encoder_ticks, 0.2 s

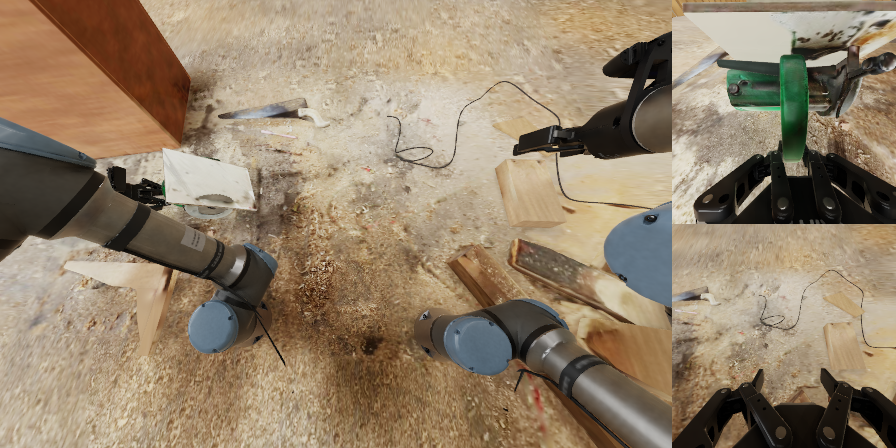R joints -73 -54 -112 -78 82 16, 373 -370 415, 46 0 -89, -1 -100 0, 87. L joints -19 -118 -97 -91 62 146, 401 653 74, 27 -65 -71, -92 -39 0, 31. Camera 68 5 765, 35 4 -93, 6 -100 -2
1222,1438,769,1165,2981,2228,87,1827,702,946,1012,2750,3714,31

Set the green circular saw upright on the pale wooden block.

1222,1438,769,1165,2981,2228,88,1822,727,949,987,2746,3710,0
